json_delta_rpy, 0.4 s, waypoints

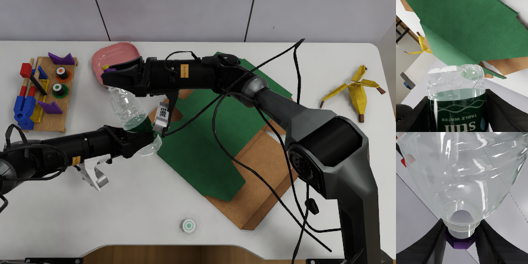R 366 163 261, 1 100 -4, -80 3 60, 29. L 282 114 159, 39 -80 -46, 44 60 -66, 56. Camera -5 2 856, 39 -1 -92, 0 -100 1

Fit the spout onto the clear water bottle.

{"right": {"position": {"x": 0.4, "y": 7.0, "z": -0.5}, "rotation": {"roll": 0.7, "pitch": -0.4, "yaw": -0.2}, "grip": 0.00}, "left": {"position": {"x": -1.8, "y": -0.3, "z": 0.4}, "rotation": {"roll": -0.4, "pitch": 0.5, "yaw": -0.2}, "grip": 0.14}}
